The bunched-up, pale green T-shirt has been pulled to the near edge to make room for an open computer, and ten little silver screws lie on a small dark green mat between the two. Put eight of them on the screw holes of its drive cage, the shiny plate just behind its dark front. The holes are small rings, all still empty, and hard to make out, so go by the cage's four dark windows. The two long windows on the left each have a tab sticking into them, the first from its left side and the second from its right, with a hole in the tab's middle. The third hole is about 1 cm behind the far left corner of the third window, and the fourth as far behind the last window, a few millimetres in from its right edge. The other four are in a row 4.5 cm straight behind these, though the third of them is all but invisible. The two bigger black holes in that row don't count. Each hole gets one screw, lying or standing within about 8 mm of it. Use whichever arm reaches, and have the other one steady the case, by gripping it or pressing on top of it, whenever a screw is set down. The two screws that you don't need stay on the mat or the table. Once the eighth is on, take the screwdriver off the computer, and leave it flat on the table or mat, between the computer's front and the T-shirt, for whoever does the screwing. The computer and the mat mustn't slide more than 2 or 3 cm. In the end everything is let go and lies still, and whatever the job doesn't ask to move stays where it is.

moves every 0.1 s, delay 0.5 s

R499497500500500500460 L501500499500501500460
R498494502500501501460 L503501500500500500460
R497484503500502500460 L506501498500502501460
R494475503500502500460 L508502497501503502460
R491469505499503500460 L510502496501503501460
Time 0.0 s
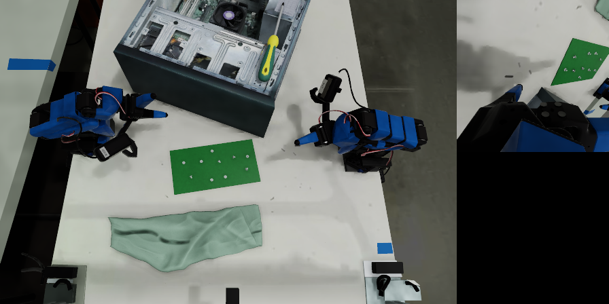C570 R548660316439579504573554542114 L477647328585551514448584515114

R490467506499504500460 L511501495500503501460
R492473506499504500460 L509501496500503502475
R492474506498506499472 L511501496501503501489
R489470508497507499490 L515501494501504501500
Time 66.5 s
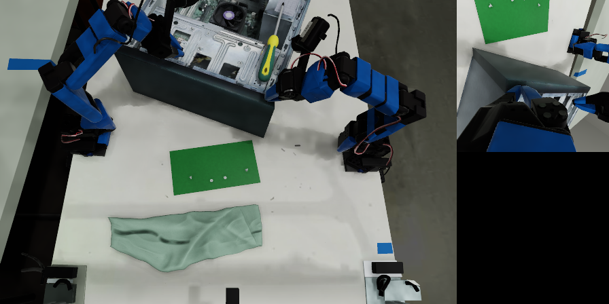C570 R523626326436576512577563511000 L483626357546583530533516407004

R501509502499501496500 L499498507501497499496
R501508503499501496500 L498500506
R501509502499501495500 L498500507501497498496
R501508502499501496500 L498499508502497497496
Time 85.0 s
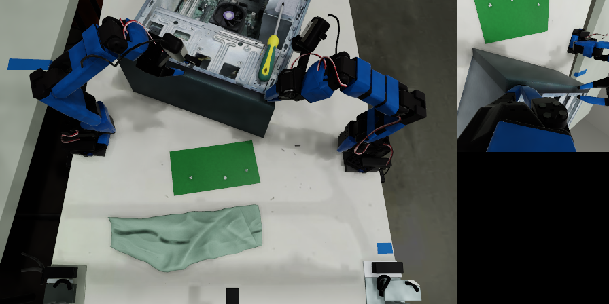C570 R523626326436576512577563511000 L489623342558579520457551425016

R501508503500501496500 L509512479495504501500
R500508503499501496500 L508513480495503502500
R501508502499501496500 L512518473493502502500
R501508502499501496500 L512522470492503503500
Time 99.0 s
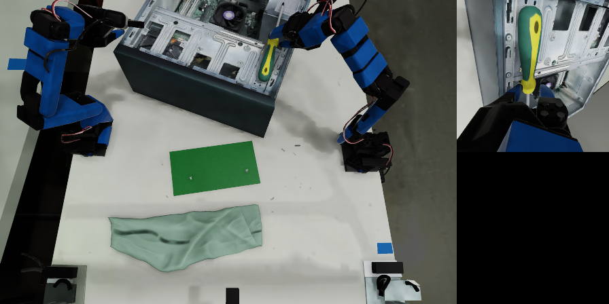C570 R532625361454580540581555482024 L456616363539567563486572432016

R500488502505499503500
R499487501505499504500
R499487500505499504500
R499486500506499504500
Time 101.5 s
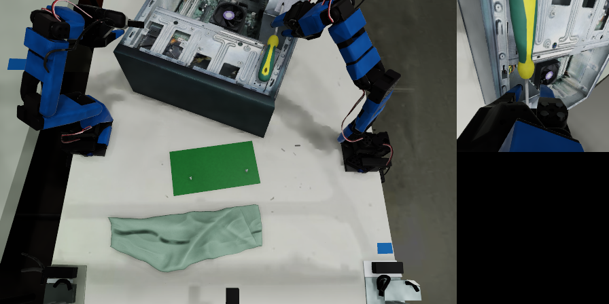C570 R533625368457579544580556478024 L456616363539567563486572432016

R497509504
R497509504
R498507503
R499505502
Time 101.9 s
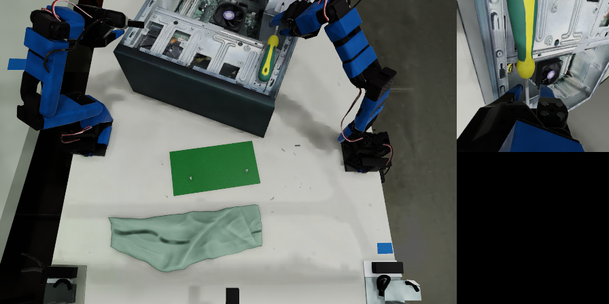C570 R532626370458579545580556478024 L456616363539567563486572432016

R500504501
R499503501
R500502501
hold
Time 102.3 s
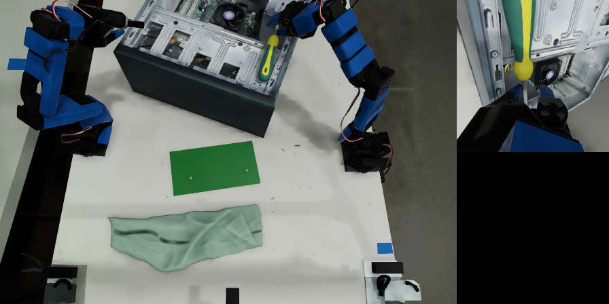C570 R531627371458579545580556478024 L456616363539567563486572432016

hold
hold
R500501501500501500475
R500500500500501501475
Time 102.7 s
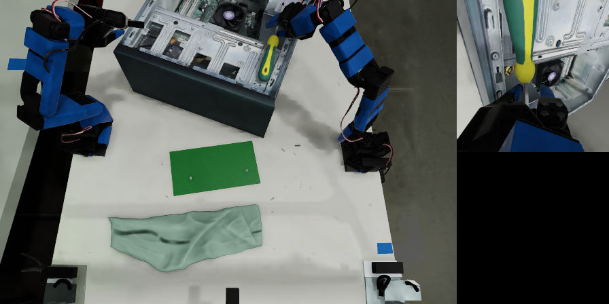C570 R531629371458579544580555477024 L456616363539567563486572432016

R500500500500501500487
hold
hold
hold
R500496499501500501496
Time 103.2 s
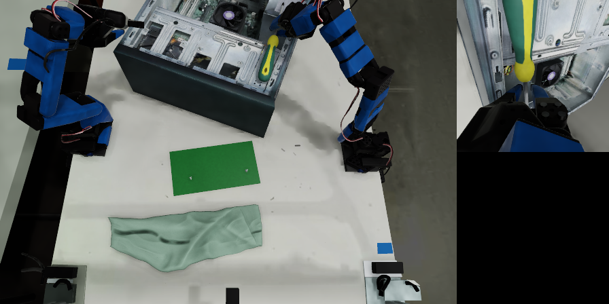C570 R531628372458579545580555477009 L456616363539567563486572432016

R501493499502500502496
R499486493503498503496
R497482488504496504496
R492479480506492505496
R488481473506487503496
R486484470507483500496
R488485470508481499496
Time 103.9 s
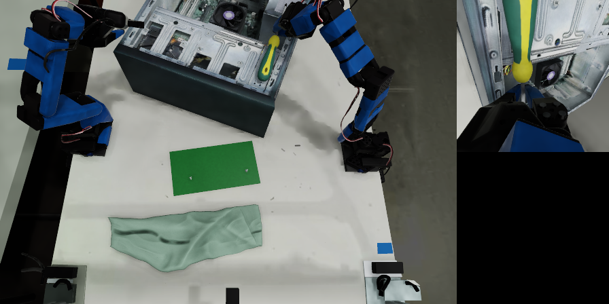C570 R531628372458579545580556477005 L456616363539567563486572432016

R488487471508481499496
R489488472508481499496
R490490473508481498496
R490490474508481498496
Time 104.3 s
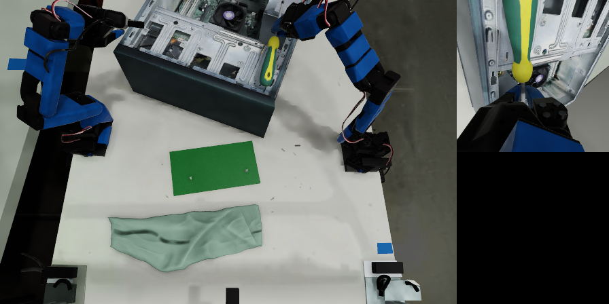C570 R528622365450574545579560490005 L456616363539567563486572432016

R491491474508481498496
R490491474509481500496
R491494475508482499496
R492494475509482499496
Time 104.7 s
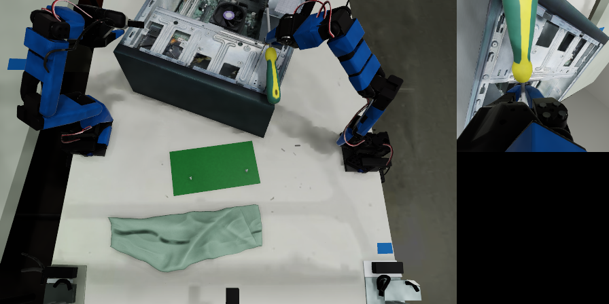C570 R524619355442572538581556516005 L456616363539567563486572432016

R492495475509481499496
R493495475509481500496
R493496476509482500496
R493497477509482500496
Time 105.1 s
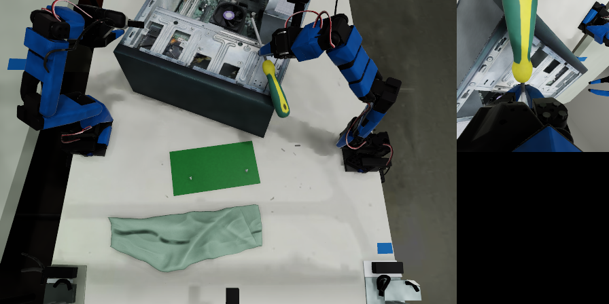C570 R520618345438572530576549542005 L456616363539567563486572432016

R493500477509482499496
R493501476509482500496
R493504477509482500496
R494504477510482500496
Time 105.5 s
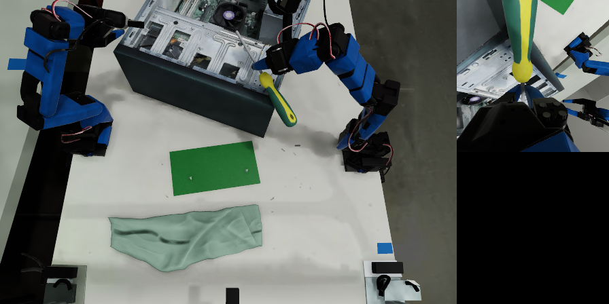C570 R517617336433571522564540566005 L456616363539567563486572432016

R494505477510481501496
R494506478510482501496
R494509478509482501496
R494511479510482501496
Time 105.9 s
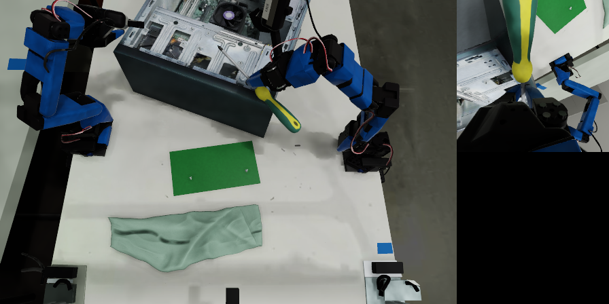C570 R514620327432572513547529584005 L456616363539567563486572432016

R495516479510482499496
R495519479509483498496
R496523481508484495496
R496528482508484492496
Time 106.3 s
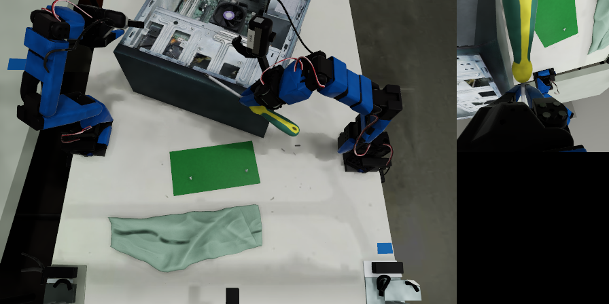C570 R512624320431572505524516596005 L456616363539567563486572432016

R496532484507486489496
R497533486506487487496
R498520491504492492496
R497517492502494493496
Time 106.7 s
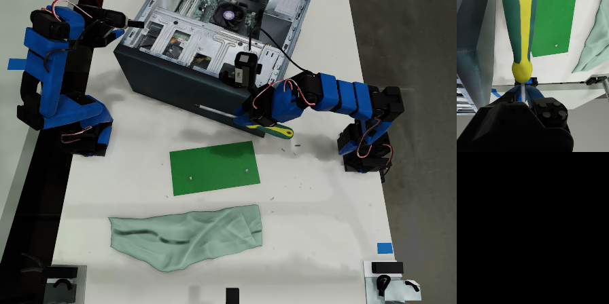C570 R510631312432574499501503600005 L456616363539567563486572432016

R498523492503493491496
R499523493502494491496
R499519495501496492496
R499515495501497494496
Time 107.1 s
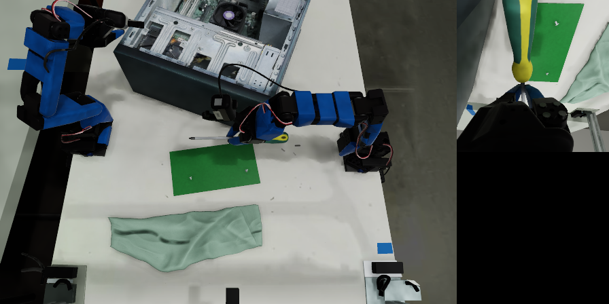C570 R509646308447585495484495599005 L456616363539567563486572432016

R499512495501498496496
R500510495501498496496
R499508496501498497496
R499505496
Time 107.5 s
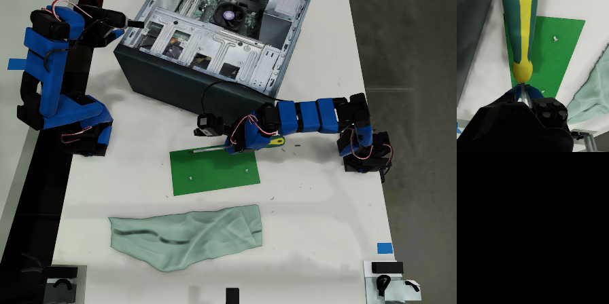C570 R508655306458590495478495597005 L456616363539567563486572432016

R500505496500498499496
R499505497500498499496
R500506497500498498496
R498503496
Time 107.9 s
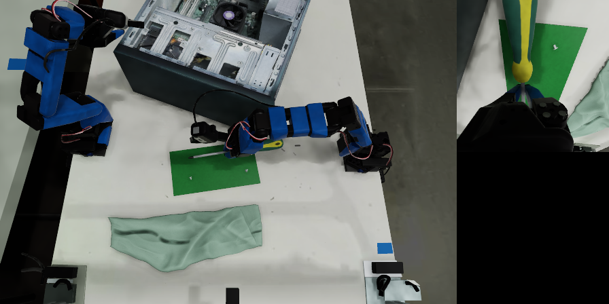C570 R508660306465593496477496597005 L456616363539567563486572432016

R498500496
R498498497
R498497497
R499497496
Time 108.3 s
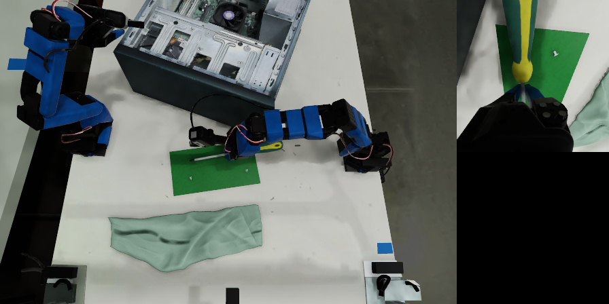C570 R508664306468595496476496597005 L456616363539567563486572432016

R499497496
R499498496
R500499498
R499498499
